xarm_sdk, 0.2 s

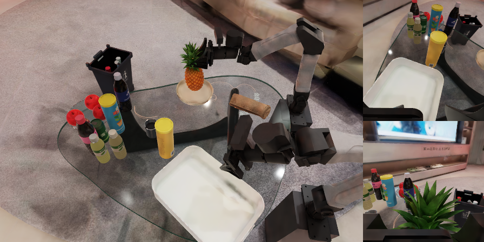R 533 -273 207, 98 20 -3, 19 -98 -2, 44. L 356 218 236, 78 -26 -58, -25 -96 9, 73. Camera 440 590 869, 10 -61 -78, -99 -16 0
right.set_servo_cartesian([532.9, -272.7, 206.5, -147.6, -87.9, -21.1])
right.set_gripper_position(505)
left.set_servo_cartesian([355.9, 218.5, 235.8, 171.0, -54.4, -7.4])
left.set_gripper_position(838)

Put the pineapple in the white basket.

right.set_servo_cartesian([515.5, -234.3, 228.2, -116.9, -89.7, -41.5])
right.set_gripper_position(0)
left.set_servo_cartesian([362.9, 201.5, 239.2, 167.7, -57.9, -12.9])
